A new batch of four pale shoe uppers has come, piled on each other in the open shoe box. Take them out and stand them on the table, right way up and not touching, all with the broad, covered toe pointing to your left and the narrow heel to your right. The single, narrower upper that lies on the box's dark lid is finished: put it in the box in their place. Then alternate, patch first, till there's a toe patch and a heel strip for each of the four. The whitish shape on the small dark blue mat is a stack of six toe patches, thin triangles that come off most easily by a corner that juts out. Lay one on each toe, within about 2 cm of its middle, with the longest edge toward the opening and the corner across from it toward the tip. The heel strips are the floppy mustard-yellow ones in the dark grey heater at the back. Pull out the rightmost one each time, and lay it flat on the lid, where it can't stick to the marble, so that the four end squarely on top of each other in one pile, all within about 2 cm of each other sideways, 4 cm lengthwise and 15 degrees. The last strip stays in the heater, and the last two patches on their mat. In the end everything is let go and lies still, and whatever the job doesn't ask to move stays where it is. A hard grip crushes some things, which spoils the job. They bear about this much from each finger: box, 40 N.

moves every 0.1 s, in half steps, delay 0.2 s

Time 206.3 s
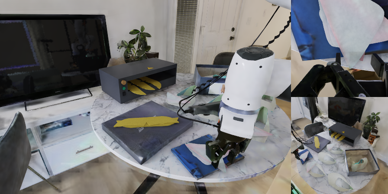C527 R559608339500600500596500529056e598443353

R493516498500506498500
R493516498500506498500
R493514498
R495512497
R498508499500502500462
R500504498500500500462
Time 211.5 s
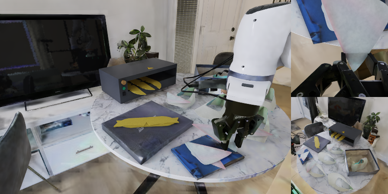C527 R561586338502600498599498515040e621426334

R548496572503554505490
R548496574505554505490
R549496576505554505490
R549496578505556503490
R550498580505556503490
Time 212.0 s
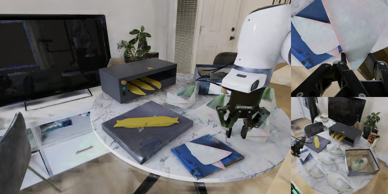C527 R571586349502600498598498480040e623424329

R548498581503556503490
R547498579503560503490
R548500574503562503490
R548500574503562503490
R550500572503562503490
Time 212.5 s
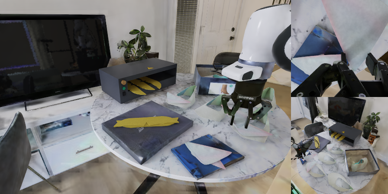C527 R581586364501600499584498446040e625424329

R550500574502562501490
R550500574502564501490
R548500574502564501490
R548500574502562501490
R545500577502560501490
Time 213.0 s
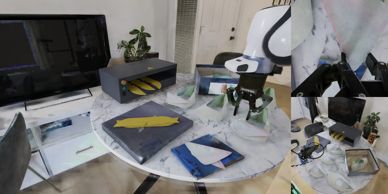C527 R590585375501600499562498421040e626424332

R545500577502560501490
R542502576500562502490
R542504574499562504490
R539508572499562504490
R539510572497560505490
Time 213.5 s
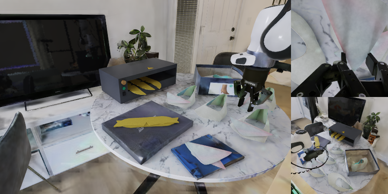C527 R600584390501600501526501404040e629424336

R539512571497562503490
R541512570495562503490
R541512570495562503490
R543512571495562503490
R543512571495562503490
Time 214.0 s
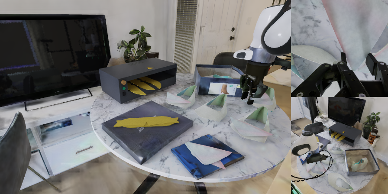C527 R608584401501600502494502400040e633425342

R545514571495560503490
R547516570495560503490
R549516570494560501490
R549518570494562501490
R551518571494562501490
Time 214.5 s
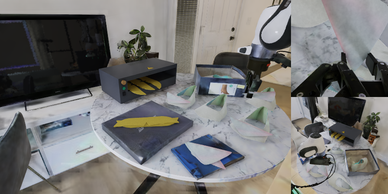C527 R618583415500600502456502410040e638426349

R551518571496560501490
R551520571496560501490
R553520571494560501490
R553522569494560500490
R553524569494560500490
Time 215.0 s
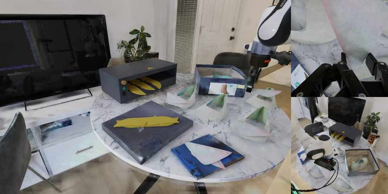C527 R627582428500600502427501432040e642429356

R550536568494562500490
R549548564494560500490
R536548544494544500490
R526562530494528500490e503542569
R520568520495518497490e500542566
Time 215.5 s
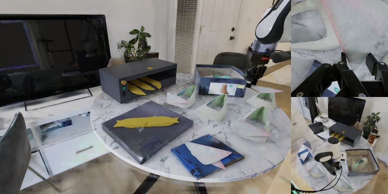C527 R634584439499600502409500458040e645432363

R514570515495512497490
R512568513498510499490
R514562515500508498490
R518552512500508498490
R517546508500506498490
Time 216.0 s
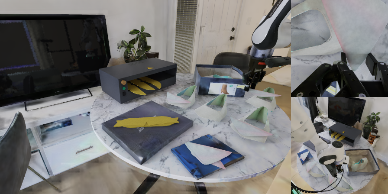C527 R635591441499600500407499463040e645436369

R514544507
R512544505
R512542505
R513540503
R513540503
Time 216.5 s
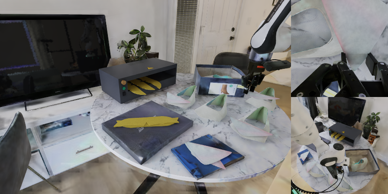C527 R635595442498600500407498464039e646439373

R513536503
R513534503
R513530503
R513528503
R513526503
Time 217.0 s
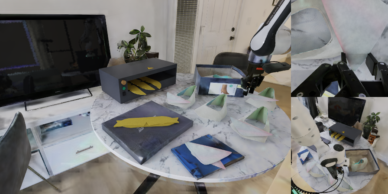C527 R635596442498600500407498464039e646440374

R513526503
R511524501500504498515
R506518500500502498515
R502510501500500500515
R500502502500500500509
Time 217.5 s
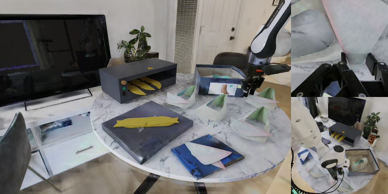C527 R637600442500600500406500465050e646442376

R500496500
R500494500
R500494498
R501494496
R501494496
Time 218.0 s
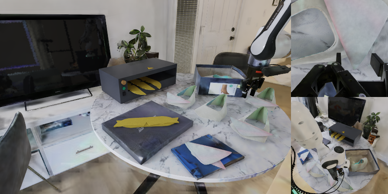C527 R637600443500600500406500465055e646442377

R501494496
R501494496
R501494496
R501494496
R501494496
R501496496
R500498494
R500498494
R500500494
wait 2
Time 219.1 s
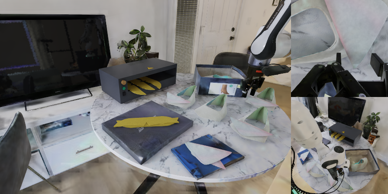C527 R637600442500600500406500465055e646442377

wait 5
R499472502
R499444502
R487402505502498501500
R475370506506496500500
R439370514509492502500
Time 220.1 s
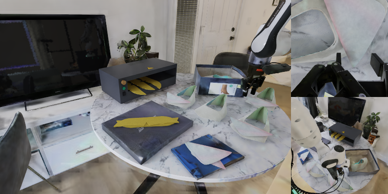C527 R636593443500600500406499465055e645438371

R409384517511488503500
R393426517509488504500
R393464517508490506500
R396494521506492507500
R424506519503498505500
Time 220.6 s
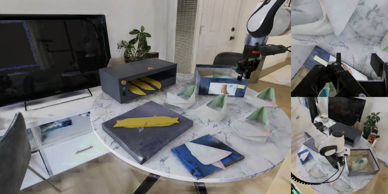C527 R623575447499600506409501459055e642431361

R423512530505498505500
R415516540508498506500
R402520546508498506500
R418522544508498506500
R414526545508498506500
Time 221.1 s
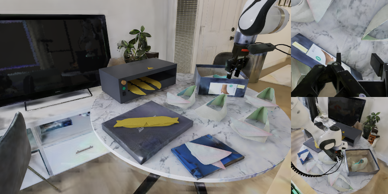C527 R609574448497600507410500456055e638431361

R411526548510496506500
R402526552512496505500
R417526546510496506500
R415526547510496506505
R414526549510496506505
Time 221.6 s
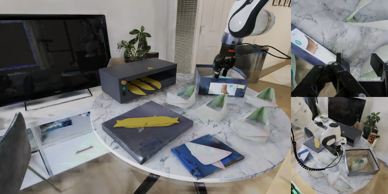C527 R593575452494599511412500452055e635434366

R404528552510496506505
R421526545509498504500
R417528546509496504500
R414530549510496506500
R404530554510496506500
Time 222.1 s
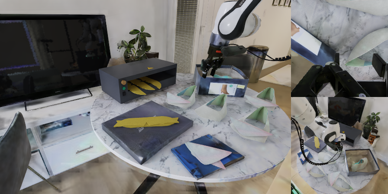C527 R579575456492599514414500449060e630438370

R421530547510496506500
R417532546510496506500
R413532547510496506500e448550540
R401532550510496506500e444554539
R416530544509496504500
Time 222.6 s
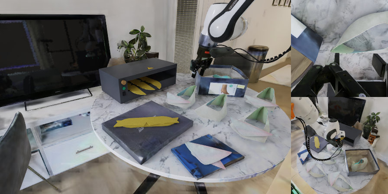C527 R567576460489598516416499446060e626442374

R412532543508496506500
R411532546510496506500
R403534550510496506500
R420534543509498504500
R414536543509498504500
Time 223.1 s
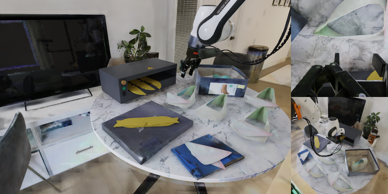C527 R553577464485597519418499443060e620447377

R413536545509496504500
R401536548509494504500
R420534543509496502500
R422536541509496502500
R429538537506498500500
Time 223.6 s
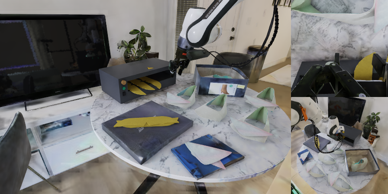C527 R537578469481596522420498440060e614454381

R431536536506498500500
R436534533506498499500
R444534531506498499500
R461534525506498499500
R467534523505498497505
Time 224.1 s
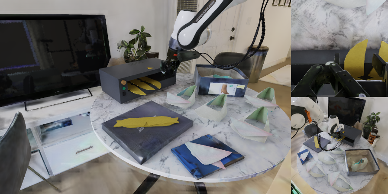C527 R527578472479595524421498438060e610459383

R472534520505500497505
R472532520
R472532518
R471532516503500497500
R471532516
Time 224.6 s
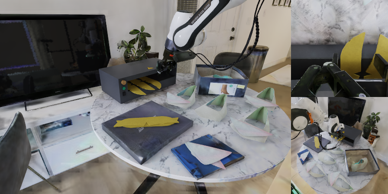C527 R523579474478594525422498438065e607463384

R477532514503498497500
R481532513
R486532510
R488530509
R489530507
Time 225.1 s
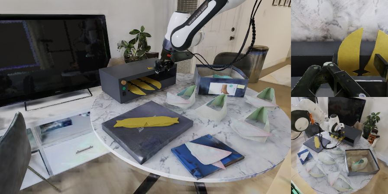C527 R520579475477594525422498437065e606465384

R489530507
R491528506
R493520506
R497510505
R499500504
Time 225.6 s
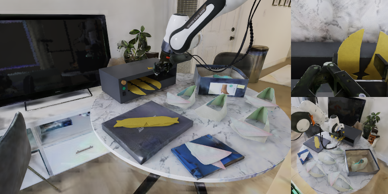C527 R519583475479594525423499436065e605467385

R500494502
R502494501
R503496497
R503498497
R503498495
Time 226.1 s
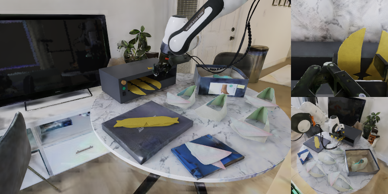C527 R519583477479594526423500437065e604469385

R503498495
R503498495
R503498495
R503498495
R503498495
R503498495
R503498495
R503496497
R501496498
R502496500
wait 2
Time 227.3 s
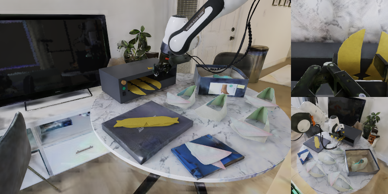C527 R519583476479594526423500437065e604468385

hold
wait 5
R494520508500502502500
R491540515
R485568522
R479590532502502500500
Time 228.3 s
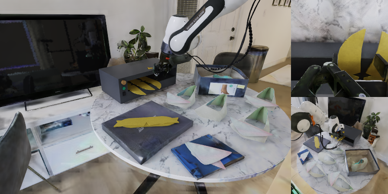C527 R519584476479594526422500437065e604470386

R476584535
R474568536
R473548530
R474530527
R479520524
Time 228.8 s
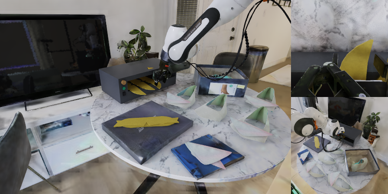C527 R519596478479595525422499438065e602477388

R483516521
R486514518
R488514516
R488514516
R489514515
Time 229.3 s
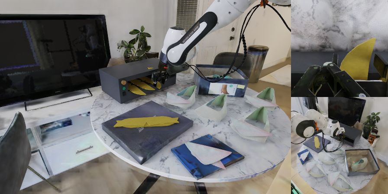C527 R518596479478594526422499438065e601480388

R489512513
R492508510
R496502507500502500460
R499498504500502500460
R502496501498502500460
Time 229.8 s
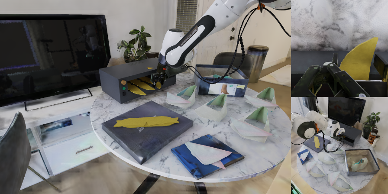C527 R516598481479594527422500438057e600483389

R504496499498500499460
R505498497498500499460
R503498495498500500460
R503498495498500500460
R503498495
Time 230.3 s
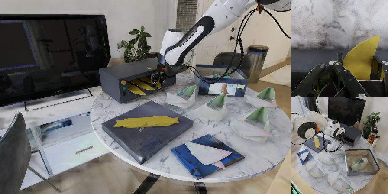C527 R516598481479594527421500438051e600482388

R503498495
R503498495
R501498496
R513478480
R526456464
R541418444
R552384429
R555356424
R545384435
R547380434
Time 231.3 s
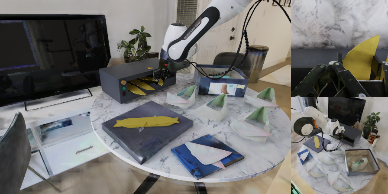C527 R521584476479594526421500438051e604469385

R544378437
R544364439498500499490
R541348444493500498490
R540338446490502494490
R535334450490500494490
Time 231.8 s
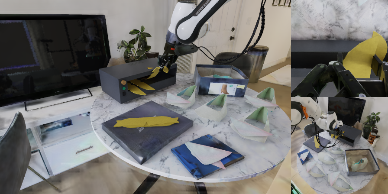C527 R526565469480594527421501438051e611452377

R530336455490498492490
R525346461488496495490
R520356466488496495490
R509400479491494498490
R501444489494494501490
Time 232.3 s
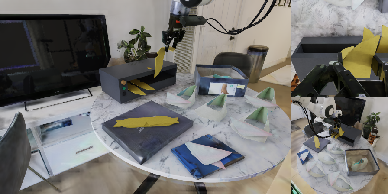C527 R531535462486597521420502440051e617439366

R495480495497494503490
R491500498495494505490
R492502500497494505490
R490502501497496505490
R490500501497496505490
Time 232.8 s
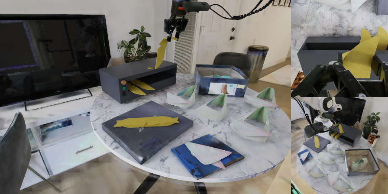C527 R533528461487597520421502439051e619436362

R490500502
R493498504
R493498506
R493498506
R495498505
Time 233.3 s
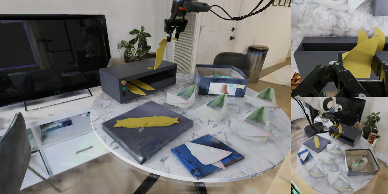C527 R532528460486597518422500438051e620436362

R495500503
R497500503
hold
hold
hold
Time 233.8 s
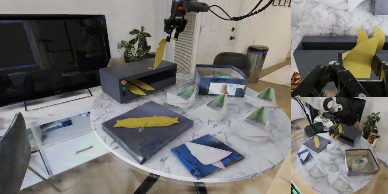C527 R532528461485597518422500438051e619436363

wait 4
R484502477500490498490
R468506455500480498490
R451508432499470496490
R446510419497466497490
R449512416497464497490
R453512415497464495490
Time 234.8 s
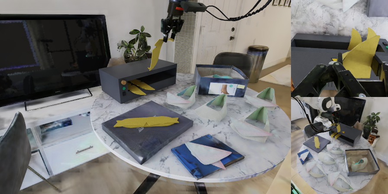C527 R524529454483597516429499429051e618436362

R456512416499462494490
R458510418499464494490
R458510416498462492490
R458512416496462493490
R460512417496464493490
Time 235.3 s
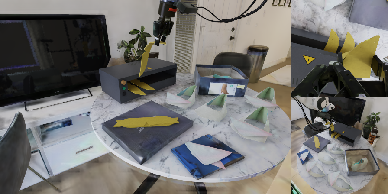C527 R513530440481597511447499415051e616436360

R460514417498464490490
R460512417498462490490
R458512418498462490490
R457510420499462490490
R456510425499462490490
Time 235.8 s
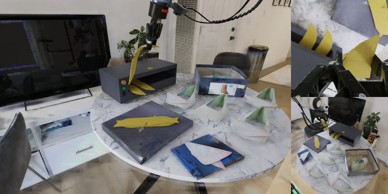C527 R501532422480598505471499404051e613437359

R455510429501462489490
R455510431501462489490
R454510433503462489490
R454510435503462489490
R454516435504468491490
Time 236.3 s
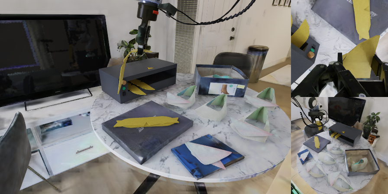C527 R492534408482598500491498400051e609439359

R456522435504474491490
R473520458504482491490
R488538468504488491490
R502554475504494493490
R522574488504496493490e489506497
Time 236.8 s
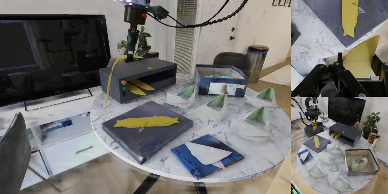C527 R483538395484599496506497400051e604442359

R536586497505498495490e495502497
R547588505507500496490
R556586508507500496490
R565584510508498498490
R568582509508498498490
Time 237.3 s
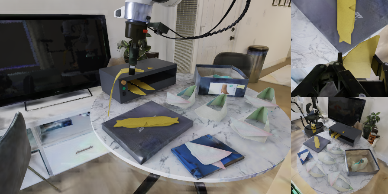C527 R488553393485599495506496400051e603444361

R560562509508498498490
R563562511507498496490
R565564510507496496490
R571572511509496496490
R561560511508496498490
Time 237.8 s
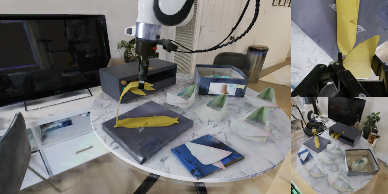C527 R495564394485599495506496400051e603444362

R563564511508496498490
R565568510508496498490
R571576511508496498490
R560562507505498497490
R560564507505498497490
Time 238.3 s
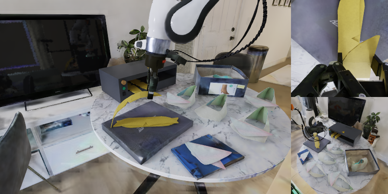C527 R505578395485599497506497400051e604445365

R560566507506496499490
R566572508506496499490
R557560506506496499490
R555556504
R547548505
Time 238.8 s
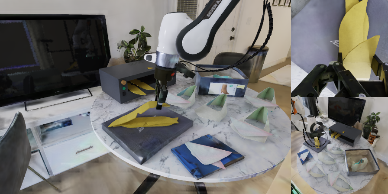C527 R513589396485599497506498400051e604448367

R545544505
R540540504
R536534503
R532528502
R525518500
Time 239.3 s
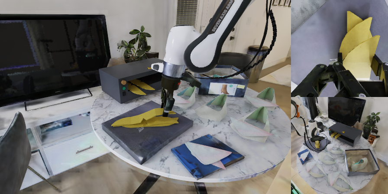C527 R519597396485599497506498400051e603451370

R523516500
R521514501
R523516500
R523518500
R520518499
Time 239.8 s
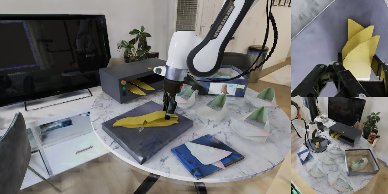C527 R520600396485599497506498400051e602452371

R518514499
R516510500
R515506500
R515504500
R514502498
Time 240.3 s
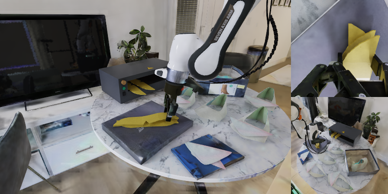C527 R521602396485599497506498400051e602453372

R512502499
R510498498501502498516
R506496499501502498516
R504494499500502500516
R504494501500502500511
